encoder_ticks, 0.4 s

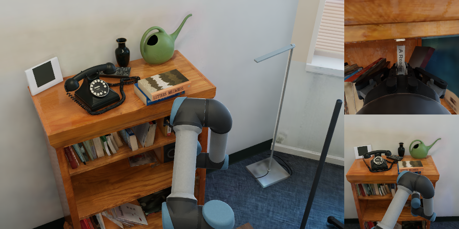R joints -213 -33 106 -253 -62 5, 715 -162 140, 100 -8 1, -8 -99 -9, 20. Camera -824 603 1450, 71 -36 -61, -45 -89 0
-371,1669,3253,-830,1342,2108,20

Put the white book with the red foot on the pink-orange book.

-400,1652,3328,-890,1370,2109,0
